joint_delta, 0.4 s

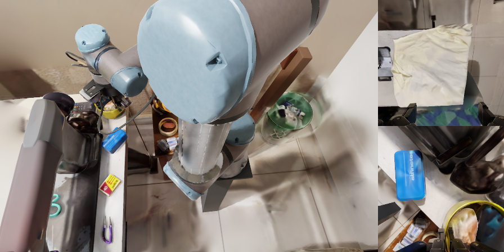R joints 39 -93 138 -138 -89 85, 340 -481 62, 4 -4 -100, 71 -70 6, 7. L joints 71 -126 113 -102 -81 -15, 376 337 413, 46 1 -89, 2 100 3, 87. Camera 142 14 765, -4 -49 -87, -99 10 -1

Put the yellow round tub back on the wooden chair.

R475441502553500475493
